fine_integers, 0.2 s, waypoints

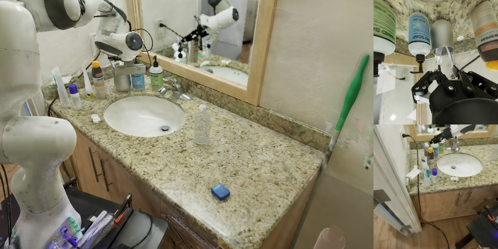R 759 237 177, 58 65 -49, -70 70 9, 44. Camera -312 -538 650, 77 30 -56, 36 -93 0
75906,23692,17732,-7654,19982,5650,4361

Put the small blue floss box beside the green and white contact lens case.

73872,21349,19918,-7578,20086,5599,4422
